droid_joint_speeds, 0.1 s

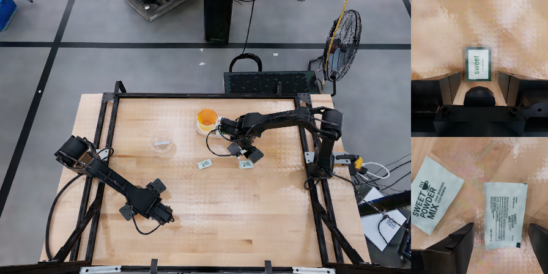R joints -17 109 64 -45 0 -55, 97 -154 12, 1 0 -100, 79 61 0, 46. L joints -31 109 61 -61 -5 15, -113 253 13, 24 22 -94, 68 -74 0, 52. Camera -302 6 1020, 41 0 -91, 1 -100 0

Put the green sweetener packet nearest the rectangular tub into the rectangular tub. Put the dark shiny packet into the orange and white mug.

[0.01, 0.00, 0.02, -0.02, -0.02, 0.01, 0.66, -0.01, -0.03, 0.01, -0.04, -0.03, 0.01, 0.59]
